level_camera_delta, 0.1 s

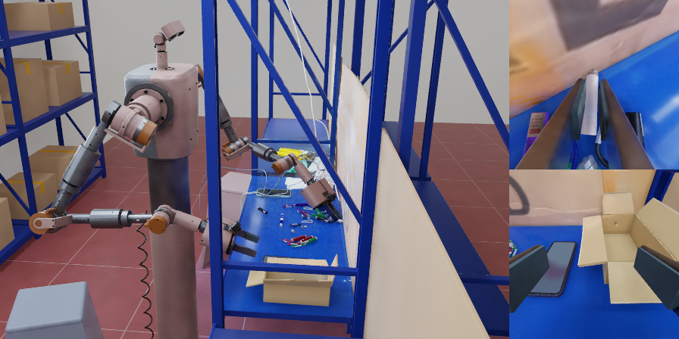R -4 752 1378, 94 34 -8, -10 3 -99, 78. L 320 848 1784, 57 67 -48, -64 0 -77, 12. Camera 867, 0 34 94, 100 0 0

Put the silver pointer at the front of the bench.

R500500500500500500500 L500500500500500500490
